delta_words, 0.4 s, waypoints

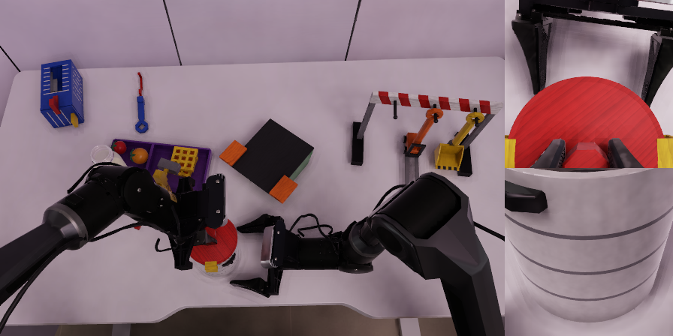R -46 830 219, -91 41 9, 11 4 99, 99. L -93 706 224, 41 91 1, 3 0 -100, 20. Camera 850, -3 90 44, 100 3 0

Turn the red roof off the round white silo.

R right 29 up 24 near 2 tipaway 2 ccw 1 tipleft 2 open 1 L left 23 up 13 away 6 tipaway 3 ccw 4 tipright 1 close 20
